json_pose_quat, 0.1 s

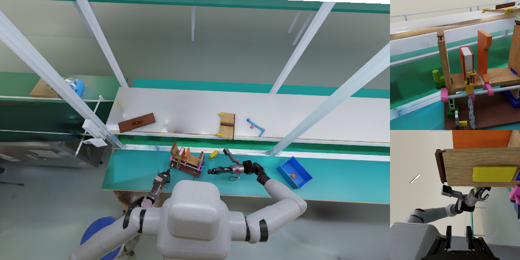R 285 -87 197, -19 98 11, -5 11 -99, 24. L 292 188 99, 89 -32 -34, -36 -93 -8, 6. Camera 12 8 1196, 49 1 -87, 6 -100 2
{"right": {"position": [0.285, -0.087, 0.197], "rotation": [0.742, -0.664, -0.054, 0.079], "gripper": 0.024}, "left": {"position": [0.292, 0.188, 0.099], "rotation": [0.075, 0.799, -0.174, 0.571], "gripper": 0.006}}

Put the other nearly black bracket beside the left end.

{"right": {"rotation": [0.742, -0.663, -0.055, 0.080], "gripper": 0.025}, "left": {"position": [0.293, 0.186, 0.097], "rotation": [0.085, 0.826, -0.130, 0.541], "gripper": 0.000}}
